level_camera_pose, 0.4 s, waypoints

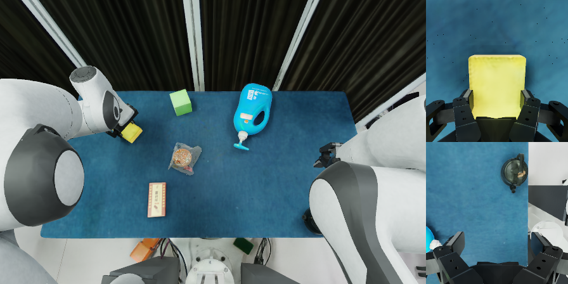R 258 534 118, -1 100 0, -6 0 -100, 85. L -343 812 403, 0 100 0, -55 0 -84, 54. Camera 835, 0 92 39, 100 0 0
R565633280499600500494500400085 L414703351500600500445500416054

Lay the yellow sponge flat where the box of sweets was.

L416695349500600500445500416014
